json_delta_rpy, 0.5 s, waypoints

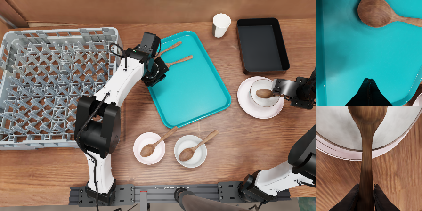R 321 -448 96, 20 -15 -97, 93 -30 24, 13. L 431 37 86, 19 -36 -91, 46 -79 41, 0. Camera 24 36 891, 34 2 -94, -2 -100 -3

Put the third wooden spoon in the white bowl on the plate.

{"right": {"position": {"x": 0.4, "y": 4.3, "z": -14.4}, "rotation": {"roll": 1.1, "pitch": 1.7, "yaw": 1.0}, "grip": 0.00}}
